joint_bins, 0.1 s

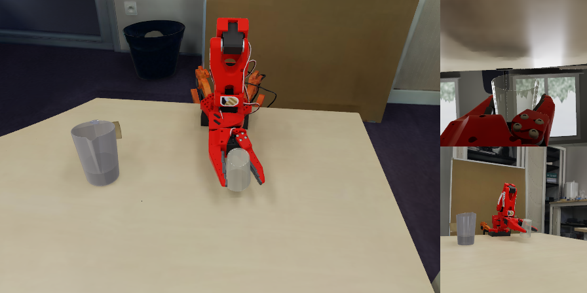R joints -6 30 75 -87 91, 229 35 48, 95 10 -28, -9 99 4, 47. Camera 686 35 483, -78 -5 -63, -9 100 3

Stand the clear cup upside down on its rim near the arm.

131 127 128 130 130 51
